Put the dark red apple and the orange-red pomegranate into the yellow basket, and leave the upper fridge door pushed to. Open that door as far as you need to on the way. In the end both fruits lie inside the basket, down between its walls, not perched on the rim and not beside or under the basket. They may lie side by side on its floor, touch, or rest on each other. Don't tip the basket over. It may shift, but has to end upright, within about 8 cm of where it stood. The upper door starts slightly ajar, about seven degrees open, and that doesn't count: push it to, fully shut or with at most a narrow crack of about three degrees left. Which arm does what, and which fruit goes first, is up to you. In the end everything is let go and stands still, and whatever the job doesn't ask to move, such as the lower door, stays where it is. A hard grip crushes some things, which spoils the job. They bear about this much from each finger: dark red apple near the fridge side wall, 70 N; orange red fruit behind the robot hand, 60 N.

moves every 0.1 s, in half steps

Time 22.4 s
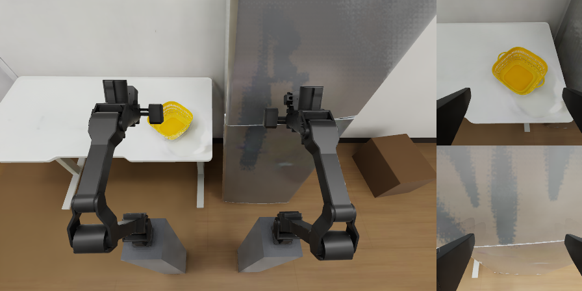C557 R561646378499564577600500501086 L435648380499565576600501501087

R499488492502500500500
R494456471510496503500
R489412436519492505500
R483378396529490506500
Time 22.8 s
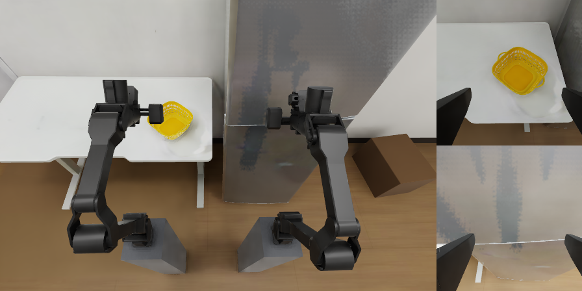C557 R560635370495557582600502504086 L435648380499565576600501501086

R481364356535488507500
R479368321541484508500
R479386293544484507500
R477414274544484507500
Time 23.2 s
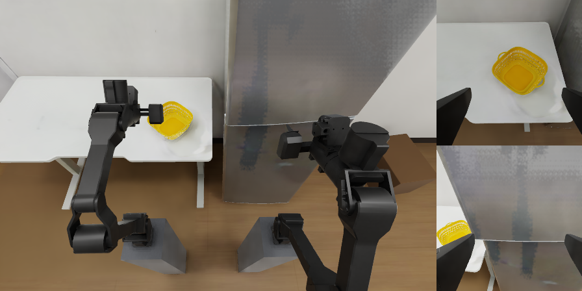C557 R555609333484530594599505516086 L435648380499565576600501501086

R478446272542484504500
R480478285538484504500
R483504319532486501500
R487514360526488500500
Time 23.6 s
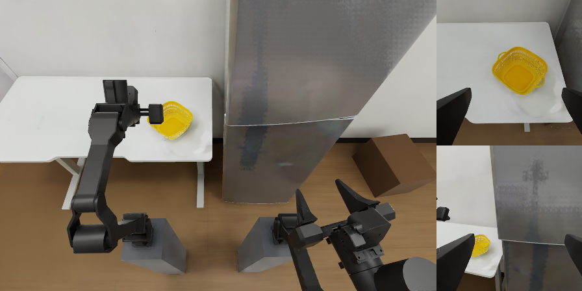C557 R552605292474505596596501526086 L435648380499565576600501501086

R492514418516494500500
R497506465506498501500
R499500492
R500498498
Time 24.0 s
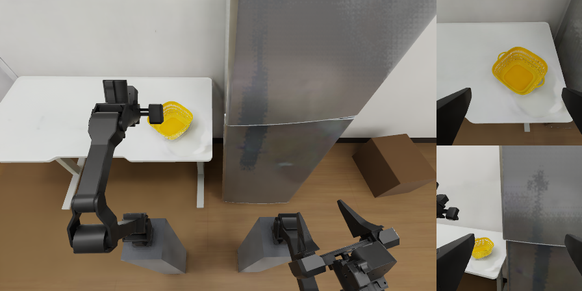C557 R551607285472500596596500528086 L435648380499565576600501501086

hold
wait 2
L504500503502502500500
L516502513504506499500
L537504526509514497500
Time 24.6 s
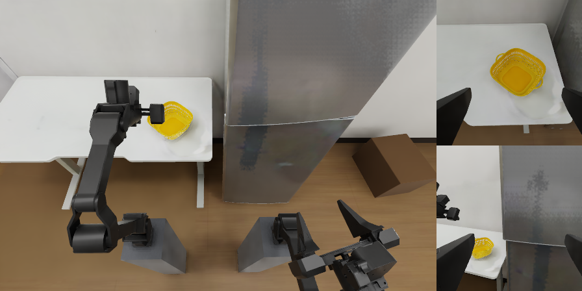C557 R551607285472500596596500528086 L438648381501563577600500499086

L555504535513520496500
L573506539517526493500
L589508540520532491500
L602508536522536491500
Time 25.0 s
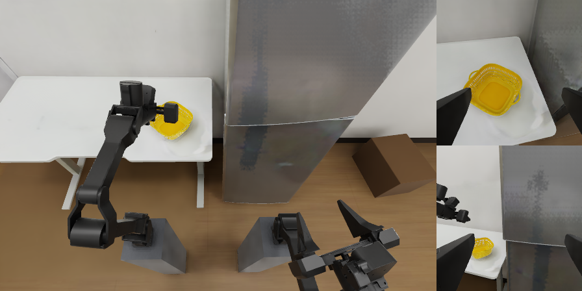C557 R551607285472500596596500528086 L453650389520553582598496479086

L613506527524540491500
L619506518524542489500
L622506506524544489500
L621506492524542489500
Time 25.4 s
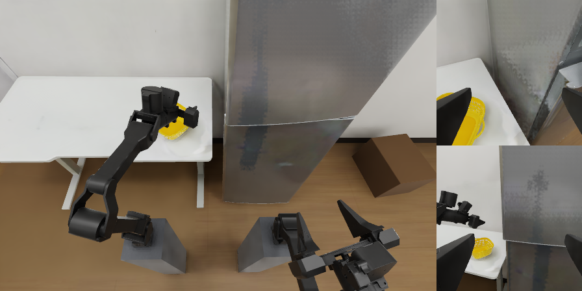C557 R551607284472500596596500528086 L476651392547538580587495452086

L614506481524540489500
L605506471522538489500
L592504465520536491500
L580504464517532493500
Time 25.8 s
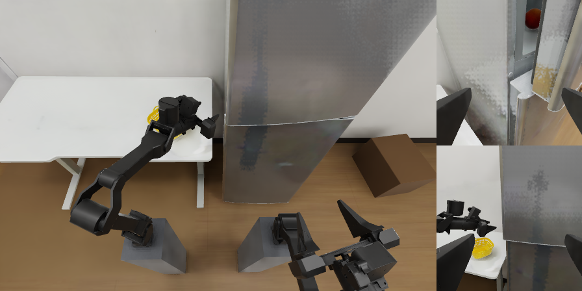C557 R551607284472500596596500528086 L497653386569522569571498430086

L564502465515526494500
L545504472511518496500
L527502482507512497500
L509500493
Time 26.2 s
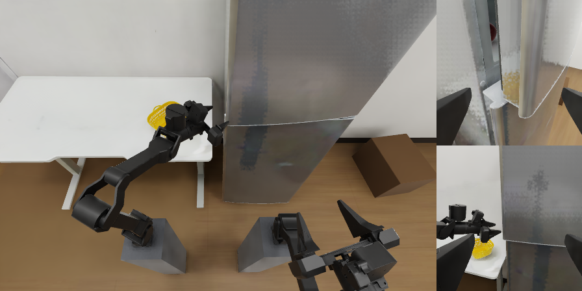C557 R551607284472500596596500528086 L505653382577516562563500422086

hold
hold
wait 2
L511502506
L521506509500502500500
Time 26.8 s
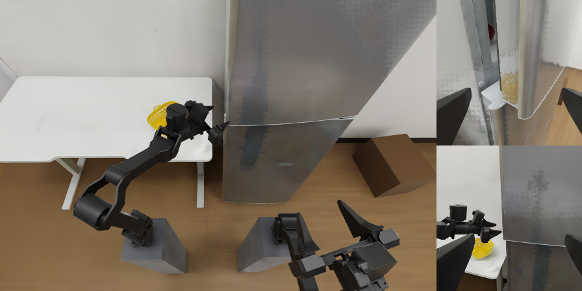C557 R551607284472500596596500528086 L506654382577516561562500421086

L527508510500506500500
L526508512
L521506509
L521504509500504500500
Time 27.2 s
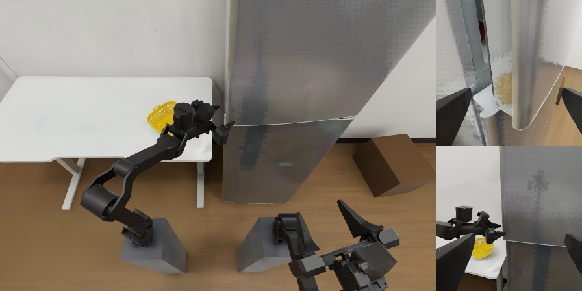C557 R551607284472500596596500528086 L511655384579516559560500420086

L523506511
L526506512500504498500
L526510512500504500500
L521506509
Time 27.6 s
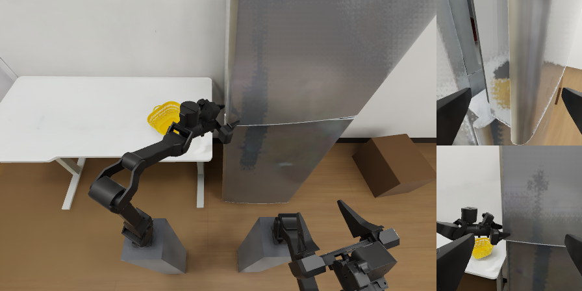C557 R551607284472500596596500528086 L516657387580516557558500418086

L521500507500504500500
L528498504500506498500
L530498504500506498500
L530498503500506500500
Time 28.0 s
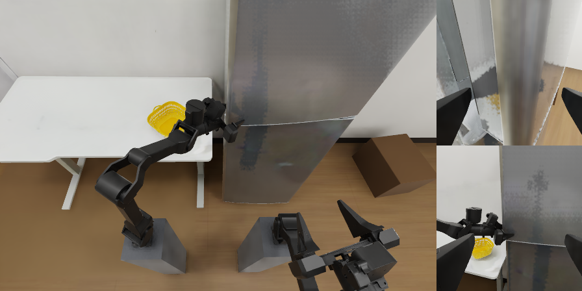C557 R551607284472500596596500528086 L521657388582516555555500417086

L520496503
L514498490500504500500
L511500477500504498500
L512500472500506498500
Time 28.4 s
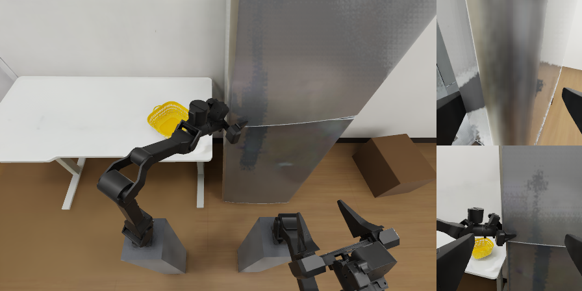C557 R551607284472500596596500528086 L524657386584516553553501415087

L512500474
L508496473500504498500
L504498472502504498500
L503500470502506498500
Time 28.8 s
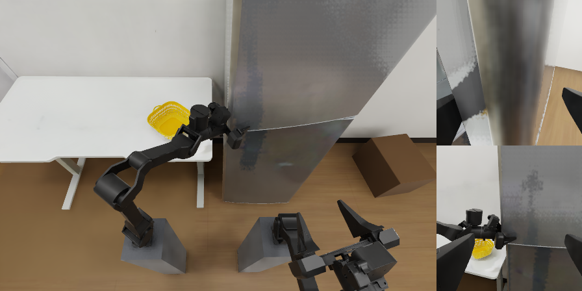C557 R551607284472500596596500528086 L525657380585515550550500414087

L503500470
L503500468500506498500
L503498468500506498500
L503498468
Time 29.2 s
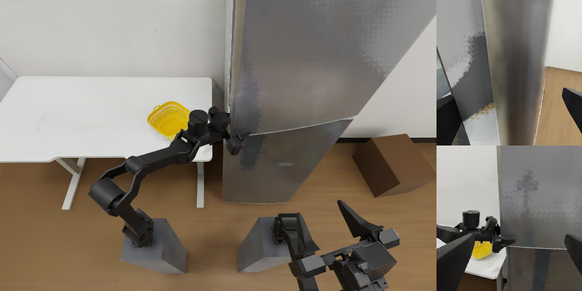C557 R551607284472500596596500528086 L526657374587514547547501412087

L502500472500504498500
L502502474500504498500
L504500472501504496500
L504498470502504498500
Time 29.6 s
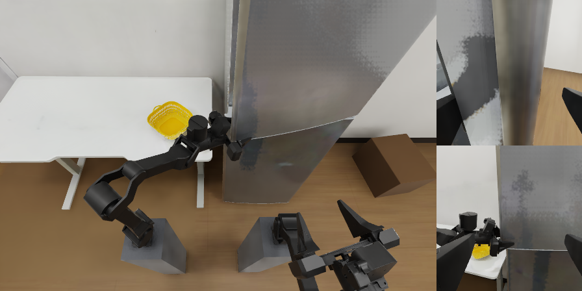C557 R551607284472500596596500528086 L527657369589512545545501411087

L507498469500506498500
L505500468500506498500
L505500468
L505500468500504498500
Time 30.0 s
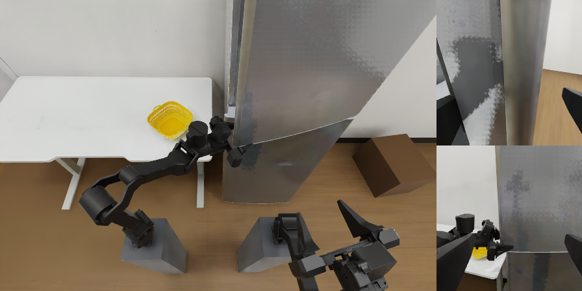C557 R551607284472500596596500528086 L528657362590511542542501409087

L504498476500504498500
L506498477501504496500
L508496473
L511498469500502498500
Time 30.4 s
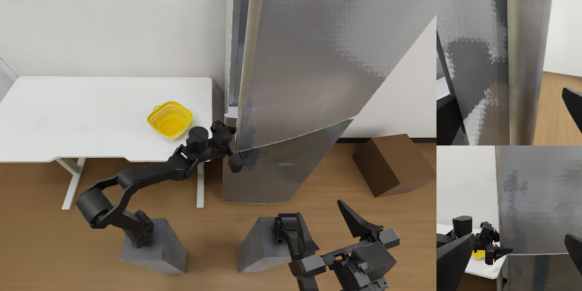C557 R551607284472500596596500528086 L529657357591509540540500408087

L509500469502504498500
L508500471
L509500469500504498500
L508496471
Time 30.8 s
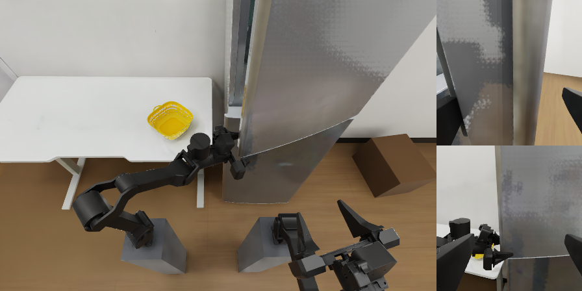C557 R551607284472500596596500528086 L531657352592508538538501408087

L506498477
L508500477500502498500
L510500473
L510500471500504500500
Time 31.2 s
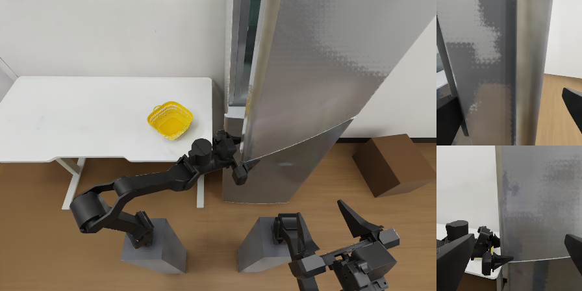C557 R551607284472500596596500528086 L533657347593507537537501407087

L511498469
L510498471500504500500
L510498471498504498500
L510498471498504498500
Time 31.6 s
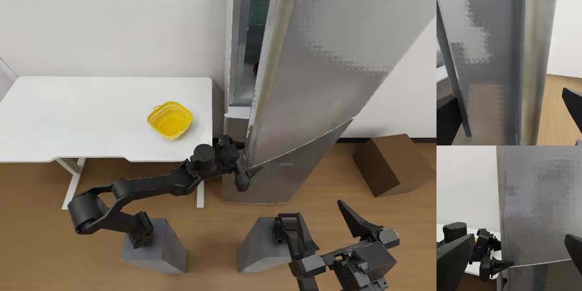C557 R551607284472500596596500528086 L535657341594507535535501406087

L510500477
L509498479500504500500
L512498475
L514498472500504500500
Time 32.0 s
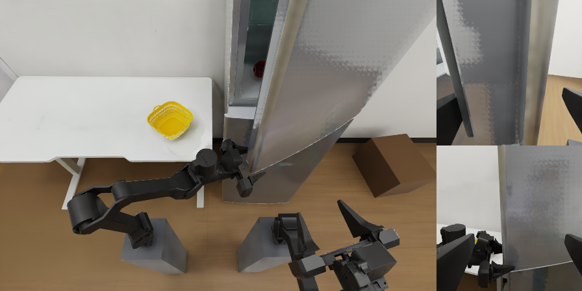C557 R551607284472500596596500528086 L537657336594507532532501405087

L514498472
L512498474500504500500
L514498472
L514498472500504500500
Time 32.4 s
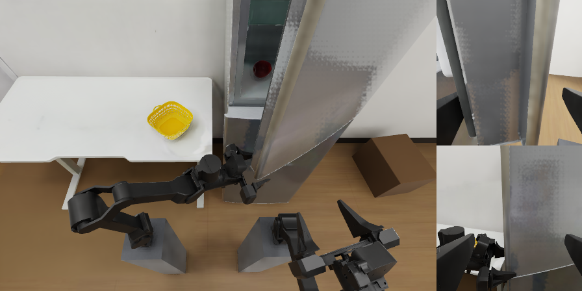C557 R551607284472500596596500528086 L540657331595507530530501405087

L511500477
L511498479500504500500
L513498478
L516498472498504498500
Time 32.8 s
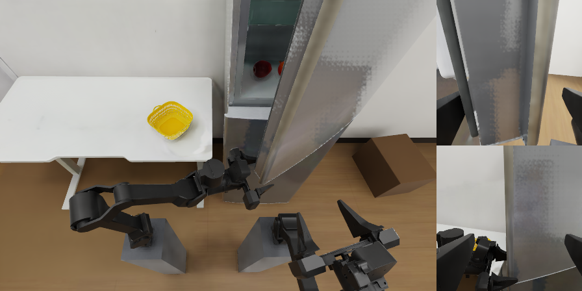C557 R551607284472500596596500528086 L542657326596507528528501404087

L518498472498504498500
L518498474500504500500
L518498474
L516498474500504500500
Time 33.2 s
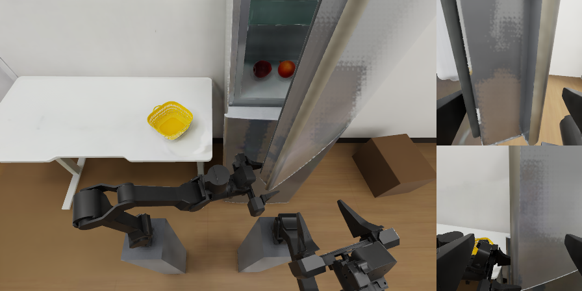C557 R551607284472500596596500528086 L546656321596507526526501403087

L511500481
L513498482
L517500478500502500500
L520498475500504500500
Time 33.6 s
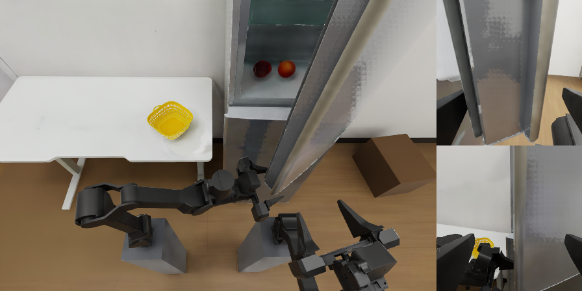C557 R551607284472500596596500528086 L549656317597507524524501403087

L520498475
L520496477498502500500
L520498477498504500500
L520498477
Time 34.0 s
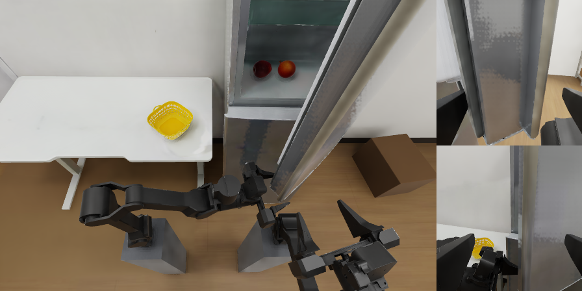C557 R551607284472500596596500528086 L552656312597508522522501403087

L515498482
L515498482
L519498481
L521498479500502500500
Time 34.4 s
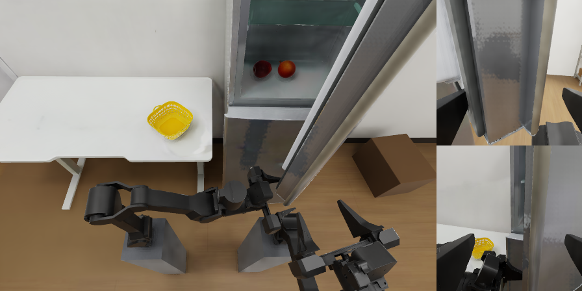C557 R551607284472500596596500528086 L556656309597508522522501402087

L521496479
L522496477
L522498477
L521496479500502498500
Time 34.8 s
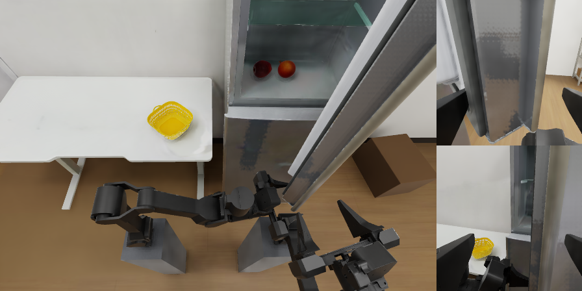C557 R551607284472500596596500528086 L560656304597507521521501402087

L517498484
L519498483
L521498483
L523496481
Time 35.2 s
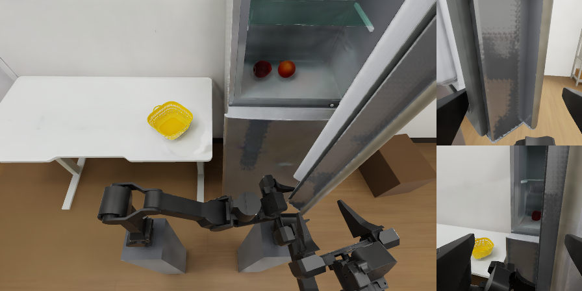C557 R551607284472500596596500528086 L564656301598507520520501402087

L523496481
L525498482
L523498481
L523496481
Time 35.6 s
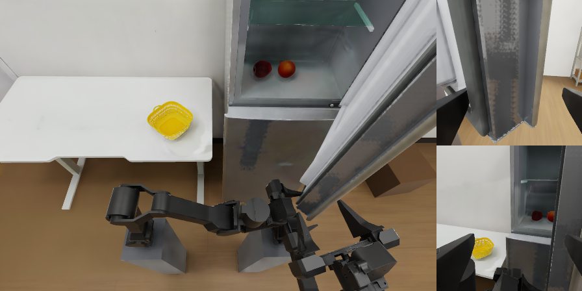C557 R551607284472500596596500528086 L569655297598507520520502402087

L519498485
L520496485498498500500
L522496485
L525496484
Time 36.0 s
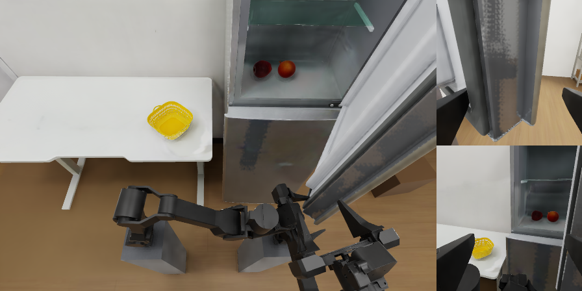C557 R551607284472500596596500528086 L573655294597507521521501402087

L525496484
L526496486498498498500
L527498484
L525496482
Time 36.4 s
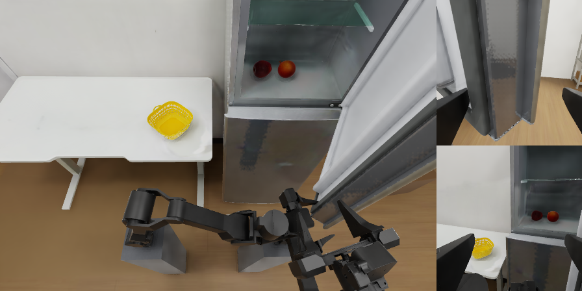C557 R551607284472500596596500528086 L578655291597507522522501402087

L520496485500498500500
L522498489
L524498487
L526496486
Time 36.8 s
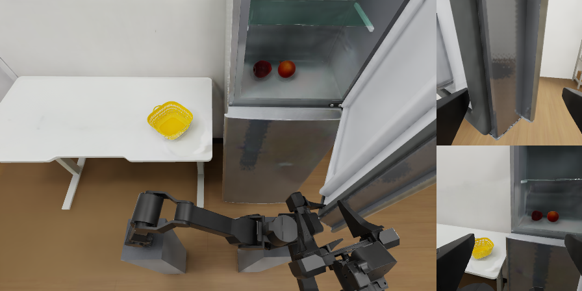C557 R551607284472500596596500528086 L583655288597507523523501403087

L526496486500498498500
L526494486
L528498486
L528496488498498500500
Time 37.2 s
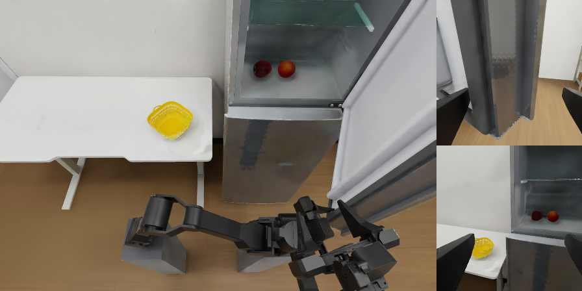C557 R551607284472500596596500528086 L588655286597506524524501403087

L522496489
L522494489
L524496487
L528496488
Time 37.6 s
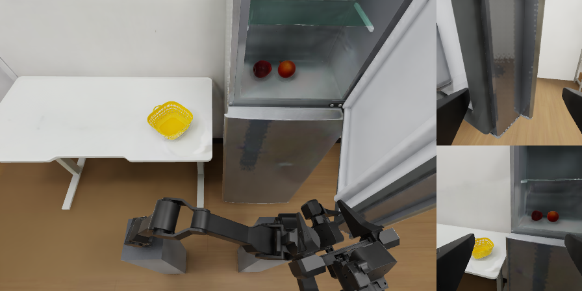C557 R551607284472500596596500528086 L593654283597507524524501403087

L528496490
L526496490500502500500
L524496489
L524496489
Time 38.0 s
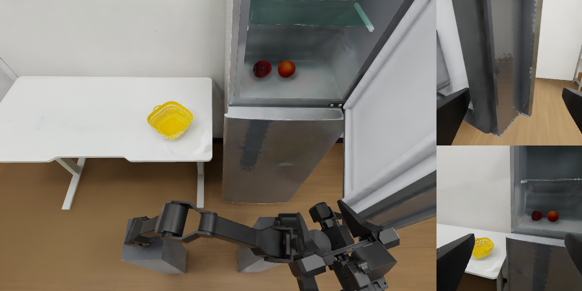C557 R551607284472500596596500528086 L598654282597507524524501403087

L520496491
L513496496
L511498496
L511498494500502498500
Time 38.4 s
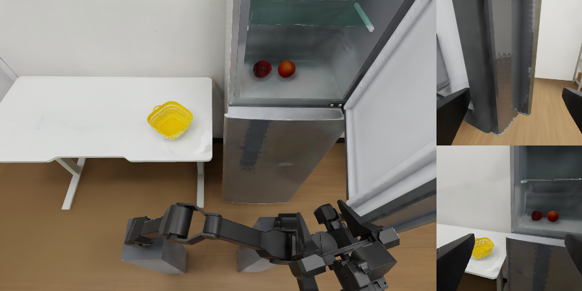C557 R551607284472500596596500528086 L601654280597507524524501403087

L503496496
L492498497
L488500498
L488496500
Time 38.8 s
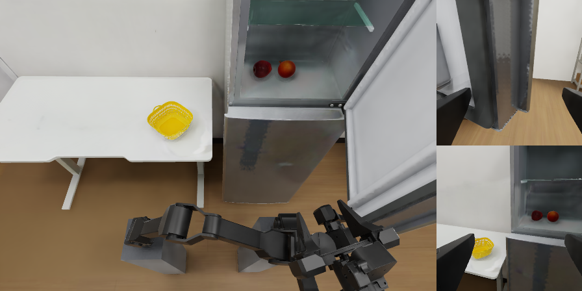C557 R551607284472500596596500528086 L600654280597506523523501403087

L490498500
L490498499
L490500500
L490498499
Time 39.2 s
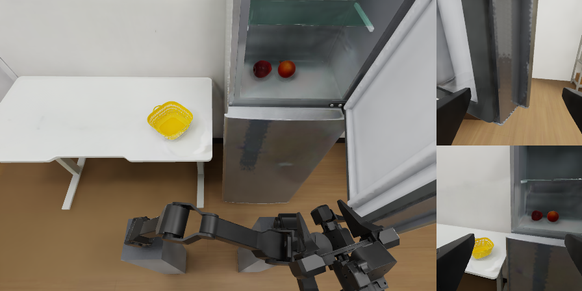C557 R551607284472500596596500528086 L598654280597506523523501403087

L490498500500502500500
L490498499
L490498499
L492498501
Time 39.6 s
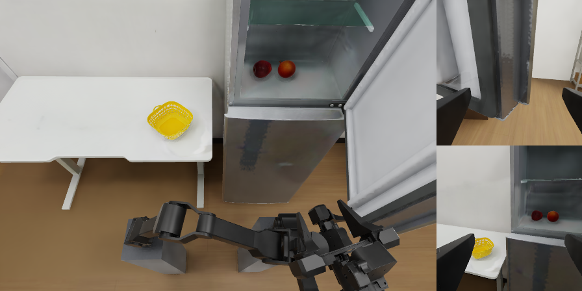C557 R551607284472500596596500528086 L596654280597506522522501402087

L490498499
L490498499
L494498499
hold
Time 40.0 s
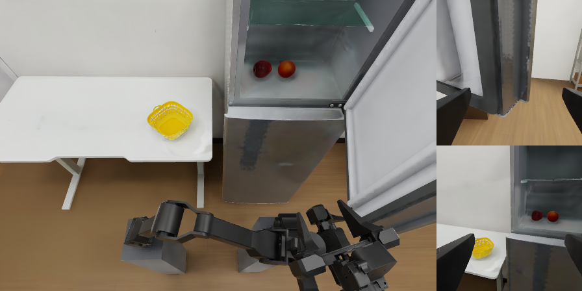C557 R551607284472500596596500528086 L595654279597506522522501402087

hold
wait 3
L497498506498500500500
L493496519494498499500
L488498539488496498500
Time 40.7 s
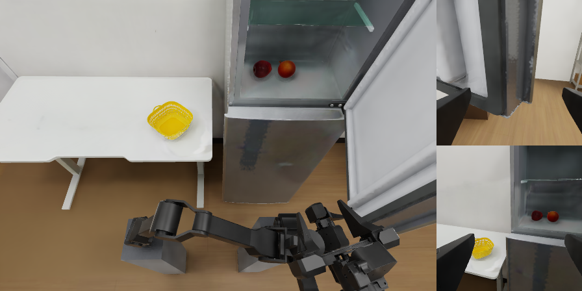C557 R551607284472500596596500528086 L594653282597506523523498403087

L483500560482494497500
L474496581476492496500
L465496596470490496500
L454498606467490493500
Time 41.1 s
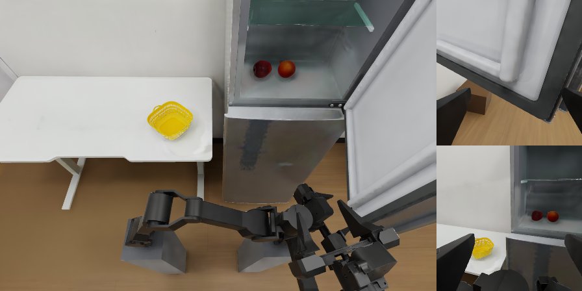C557 R551607284472500596596500528086 L588652299596508528529481406087

L442496615463488490500
L431500621459486490500
L419502623455484487500
L405506621454484485500
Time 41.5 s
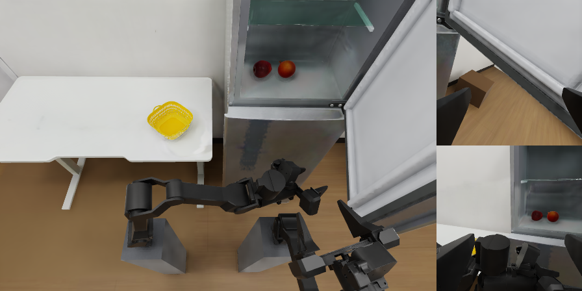C557 R551607284472500596596500528086 L573652323593510536536453420087

L393510617452482485500
L384514610450480482500
L378518599448480480500
L371524588449480478500
